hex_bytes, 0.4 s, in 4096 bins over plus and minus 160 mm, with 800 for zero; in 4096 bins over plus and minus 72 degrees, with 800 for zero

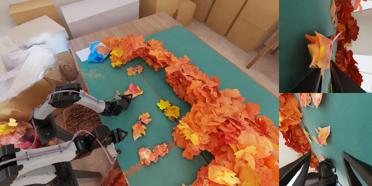R -103 749 194, 64 68 37, -69 71 -12, 70. L -66 808 488, 46 35 82, 28 -93 24, 16. Camera 838, 0 84 54, 100 0 0

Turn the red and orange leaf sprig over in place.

8007FA7FF80080080037181C8E07AC800800800DFC
